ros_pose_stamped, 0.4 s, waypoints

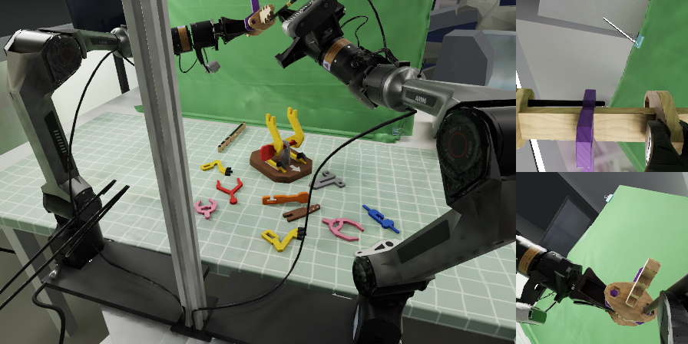R 268 -59 446, 55 77 31, 54 -62 57, 5. L 404 67 400, 49 -86 11, 85 45 -28, 8. Camera -390 -207 531, 81 25 -54, 29 -96 0
right_pose: {position: {x: 0.2678, y: -0.0585, z: 0.4459}, orientation: {x: -0.408, y: -0.420, z: -0.801, w: 0.121}}
right_gripper: {position: 0.0048}
left_pose: {position: {x: 0.4042, y: 0.0674, z: 0.4001}, orientation: {x: 0.247, y: 0.619, z: -0.463, w: 0.585}}
left_gripper: {position: 0.0081}

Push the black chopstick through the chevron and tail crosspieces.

right_pose: {position: {x: 0.2787, y: -0.0533, z: 0.4460}, orientation: {x: -0.405, y: -0.419, z: -0.804, w: 0.118}}
right_gripper: {position: 0.0000}
left_pose: {position: {x: 0.4024, y: 0.0651, z: 0.4009}, orientation: {x: 0.253, y: 0.614, z: -0.467, w: 0.583}}
left_gripper: {position: 0.0000}
